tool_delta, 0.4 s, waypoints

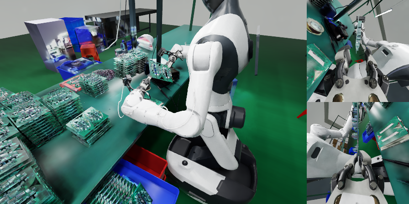R 112 463 1010, -32 15 -94, -46 84 29, 4. L -31 447 799, 34 -10 93, 40 -88 -24, 40. Camera 703, 0 62 79, 100 0 0

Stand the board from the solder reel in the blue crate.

R495497501506501507496 L500501506502490503499
